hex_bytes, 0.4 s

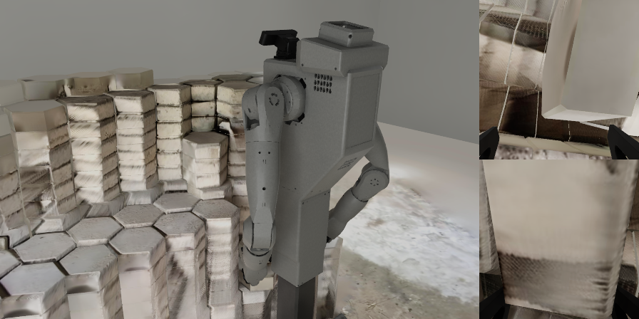R 209 1123 1860, -94 28 19, -27 -96 7, 76. L 60 1089 1696, 4 16 99, 29 94 -16, 88. Camera 1836, 0 34 94, 100 0 0

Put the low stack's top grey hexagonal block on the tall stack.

7E58A580788A8168399D57F87FA8027F08047E700A
